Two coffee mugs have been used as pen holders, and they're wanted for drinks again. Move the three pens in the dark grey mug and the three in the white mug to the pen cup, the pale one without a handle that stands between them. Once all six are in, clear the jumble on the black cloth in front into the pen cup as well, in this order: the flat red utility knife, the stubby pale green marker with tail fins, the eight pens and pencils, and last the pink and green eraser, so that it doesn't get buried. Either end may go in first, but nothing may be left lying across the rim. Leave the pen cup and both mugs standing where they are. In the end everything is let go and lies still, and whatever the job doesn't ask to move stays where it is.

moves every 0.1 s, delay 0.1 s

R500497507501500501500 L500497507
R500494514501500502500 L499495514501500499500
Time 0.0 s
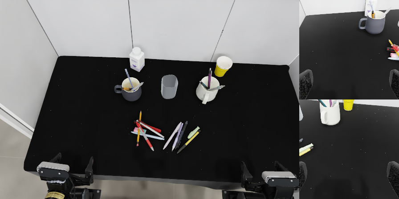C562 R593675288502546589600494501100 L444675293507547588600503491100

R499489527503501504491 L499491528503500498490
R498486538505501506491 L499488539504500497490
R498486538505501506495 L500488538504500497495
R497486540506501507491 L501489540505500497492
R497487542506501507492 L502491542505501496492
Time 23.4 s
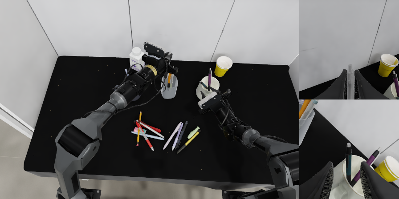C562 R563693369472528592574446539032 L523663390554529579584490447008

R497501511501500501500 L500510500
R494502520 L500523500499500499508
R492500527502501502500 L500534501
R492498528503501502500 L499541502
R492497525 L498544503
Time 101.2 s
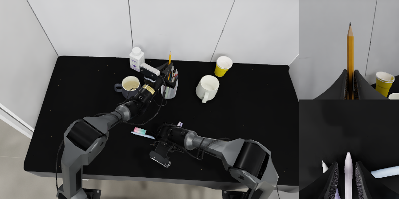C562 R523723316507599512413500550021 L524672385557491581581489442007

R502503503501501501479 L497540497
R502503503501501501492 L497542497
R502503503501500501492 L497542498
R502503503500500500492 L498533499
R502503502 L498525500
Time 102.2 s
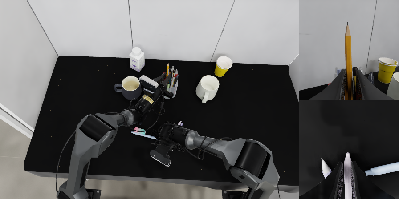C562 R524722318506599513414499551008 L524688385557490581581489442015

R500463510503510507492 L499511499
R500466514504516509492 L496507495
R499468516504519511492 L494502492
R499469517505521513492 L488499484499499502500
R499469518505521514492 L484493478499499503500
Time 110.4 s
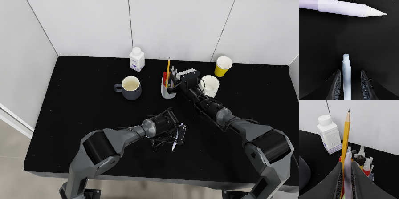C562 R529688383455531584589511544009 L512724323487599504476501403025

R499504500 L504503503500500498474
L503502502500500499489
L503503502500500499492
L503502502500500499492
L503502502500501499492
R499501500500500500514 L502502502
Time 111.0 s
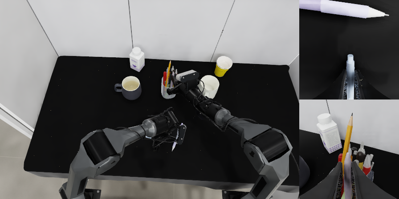C562 R529689383455530584589511544009 L512724324487599505475501403009

R499501500500500500512 L502502501
R499501500500500500506 L502502501
L502502501
L502502501
L502502501
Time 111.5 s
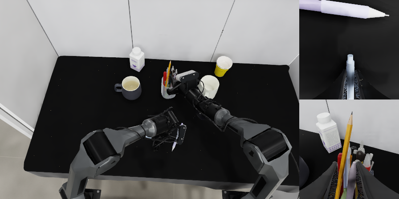C562 R529690383455531584589511544021 L512724324487599505475501403009

L502502501
L502502501
R502497496 L501500498
R504495493 L500499495
R509490485498500500500 L495493491
R513484479498500501500 L490486488
R517489476492502502500 L484477490500499499492
R520498475487504501500 L481468496501498498492
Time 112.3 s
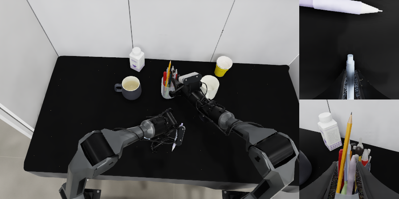C562 R532687378455532584589512543021 L511723322487599505475501403009

R523508477481506501500 L486463506504494494492
R525514478477507501500 L489462512505490493492
R526517478475509502500 L495463517507486490492
R526517477475510502500 L500463521508483487492
R526517477476510501505 L505461524510482485492
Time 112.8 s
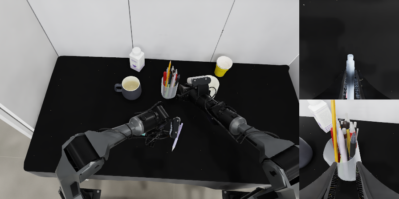C562 R540690369461551577592524531021 L507712327495599510485510402009

R525517477476511501505 L508459527511481483492
R525516477476511502500 L510458528511482482492
R525514477477512503500 L509458528511482481492
R524511478477511503500 L509457528511483481492
R522509479477511504500 L509457528510483480492
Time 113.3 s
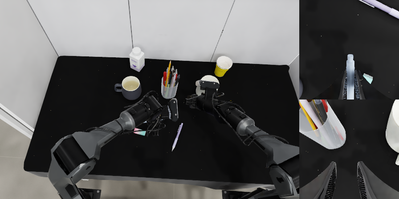C562 R549698360470573561595531509025 L510700338511596524512523403009

R516509478477510503500 L509456529510483480492
R510510477477510502500 L509455529510483479492
R499511476477509500500 L509454529510484479492
R490513476476508499500 L509453529510484478492
R484516476475506497500 L509453529510485477492
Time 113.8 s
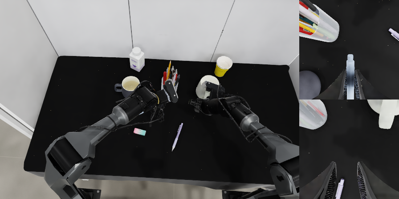C562 R553702351474588540593534486025 L514688350527588540539528412009

R481517474474505495500 L508452529510486477492
R482517473475505493500 L508451529510486477492
R482516473475505491500 L508450529510487476492
R483515474477506490500 L508451529509487475492
R484514474478506489500 L508453529509488475492
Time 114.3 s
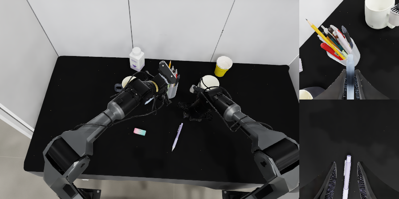C562 R544709343481598511593521470025 L518675362540573556562523425009

R489511479482505490500 L508462530509489475492
R494507483486503492500 L509471530509490476492
R499503489492502494500 L509480530508491476492
R502500493496501496500 L507486526507493478492
R503499496497501497500 L505490520505495482492
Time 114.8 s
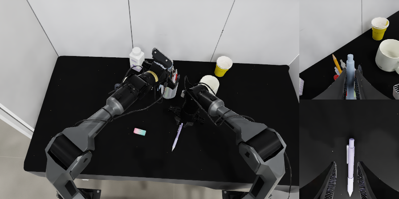C562 R538713337489599493593508463025 L523666375551551569577508437009

R504498497498501497500 L503490516504496485492
R504498497498501497500 L503489513504496487492
R504499497498501497500 L502489511504496488492
R503499497 L501490509503497489492
R502499498 L500490509503497491492
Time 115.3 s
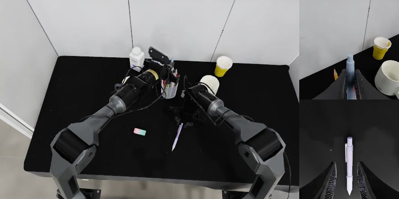C562 R539713337491599492592505462025 L525666382555538574581496441009

L499490506503498494492
L500490505503498494492
L500490506503498494492
L500490506503498494492
L499490504503499496492
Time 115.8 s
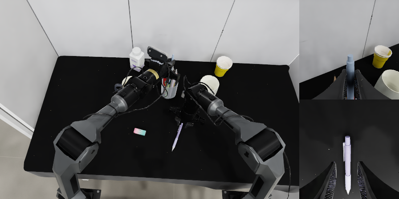C562 R539713336492599491592504462025 L526666385556533576582490444009

L498489501503499497492
L498489500503500498492
L498490499
L498490499
L498491499
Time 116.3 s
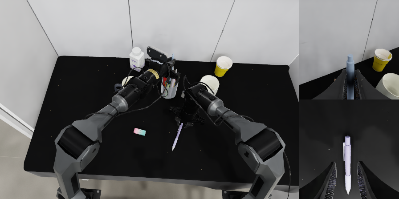C562 R539713336492599491592504462025 L526666386556530577582489444009

L498491499
L498492499
L499494499
L500496499
hold
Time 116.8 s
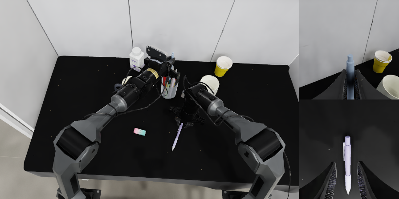C562 R539713336492599491592504462025 L526664386556529577582490444009

hold
hold
hold
L500506500498499500505
L501512499497499499500
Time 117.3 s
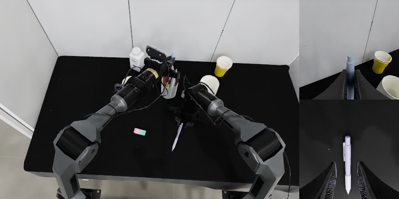C562 R539713336492599491592504462025 L526664386556529577582489444009

L501523498496499498508
L502533498496499498500
R499507500499500500500 L502539497
R499513499498500499500 L503543496
R499521499498500499500 L503543496
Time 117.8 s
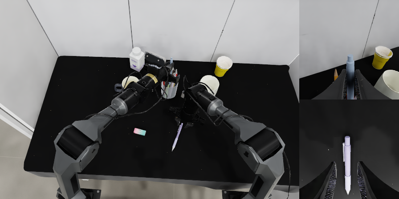C562 R539714336493599491593503462025 L525672385556530577583485446009

R498526499498500499500 L504542496
R498526499 L505536497
R498523500 L505532498
R499516500 L505525499
R499511500 L504521499
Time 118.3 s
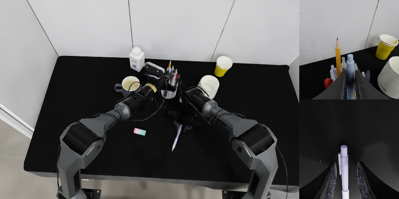C562 R539722335495599487592500462025 L525685384556530577583485446009

R499507500 L504515499
R499504500 L504511498
R499503500500500501475 L504509498499502501514
R499503500500500501475 L504509498499502501512
R500503499500500501489 L504509498499501501506
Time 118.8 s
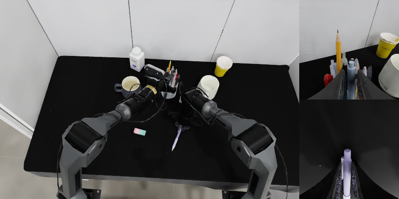C562 R539723336495599488592500462010 L525688384556530577583485446018

R500503499500500501492 L503509499
R500503500500499500492 L502508499
R500503499499499500493 L502505499
R500503499 L501502499
R500503500
